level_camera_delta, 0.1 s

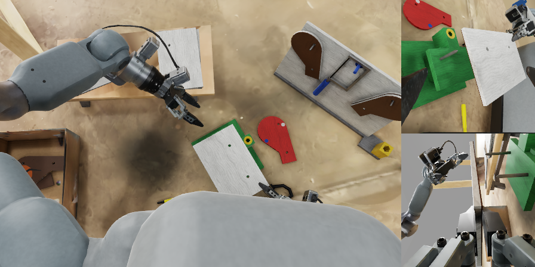R 168 993 53, -76 0 65, 0 100 0, 8. L 2 944 238, 75 51 -42, 9 -71 -70, 100. Camera 1190, 0 98 20, 100 0 0

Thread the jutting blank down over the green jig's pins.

R498502507500500500492 L500500500500500500501
